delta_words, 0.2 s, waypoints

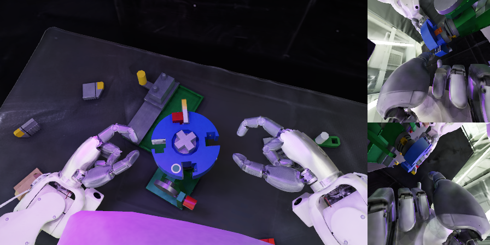R 105 540 186, -90 37 22, -25 -3 -97, 36, tips -47 -71 200, -43 -113 200, -21 -75 99, -2 -79 92, 15 -87 82. L -100 607 208, 99 -5 11, -11 4 99, 19, tips -43 83 195, -42 109 196, -20 75 102, 0 77 96, 19 83 84. Camera 796, 0 92 40, 100 0 0

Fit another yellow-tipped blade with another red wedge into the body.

R right 14 cw 1 tipleft 1 open 2t500500500i500500500l500500500 L right 0 open 2t500501500i500499500m500500500r500500500
